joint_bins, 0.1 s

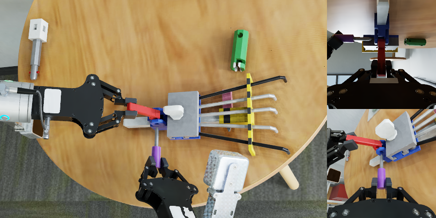R joints 33 33 -85 -95 96 -25 -23, 422 19 43, 74 50 -45, 5 -71 -71, 12. L joints -77 29 126 -54 105 24 43, 499 58 91, 9 -87 -48, 99 10 0, 11. Camera 309 -208 715, 28 31 -91, 10 -95 -29

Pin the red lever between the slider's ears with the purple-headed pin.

128 128 128 128 128 128 128 0 129 127 128 130 128 129 128 0
